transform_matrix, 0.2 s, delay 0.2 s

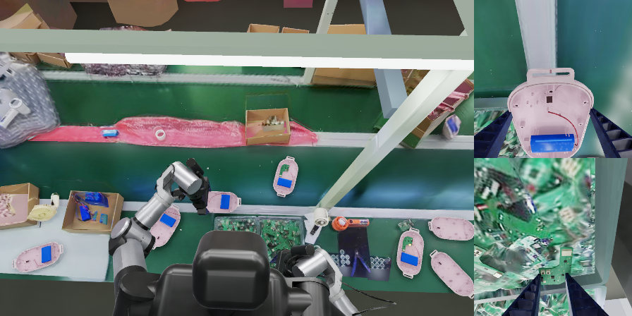R 142 -169 42, 7 31 -95, -98 21 0, 30. L 400 102 66, -1 -18 -98, 100 -1 0, 93. Camera 9 -42 1337, 43 2 -90, 3 -100 -1
right matrix: -0.199 -0.978 0.067 0.142 -0.926 0.210 0.313 -0.169 -0.320 0.000 -0.948 0.042; gripper: 0.030
left matrix: 0.013 1.000 -0.005 0.400 0.984 -0.014 -0.180 0.102 -0.180 -0.003 -0.984 0.066; gripper: 0.093

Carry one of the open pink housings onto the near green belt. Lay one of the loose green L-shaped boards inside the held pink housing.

right matrix: -0.167 -0.984 0.060 0.174 -0.930 0.178 0.322 -0.150 -0.327 -0.002 -0.945 0.096; gripper: 0.019
left matrix: 0.003 1.000 -0.007 0.404 0.985 -0.005 -0.173 0.097 -0.173 -0.007 -0.985 0.065; gripper: 0.082
